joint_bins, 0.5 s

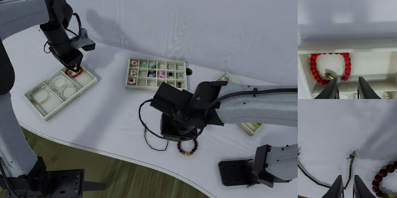R joints 60 88 49 -42 -4 69, 127 -67 42, 1 16 -99, -14 -98 -16, 14. L joints -7 121 94 -64 0 39, 395 264 51, -2 0 -100, -72 -70 2, 23. Camera -22 31 593, 45 -6 -89, -6 -100 3

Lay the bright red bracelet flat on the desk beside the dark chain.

92 143 159 107 136 90 64 128 128 128 128 128 128 63
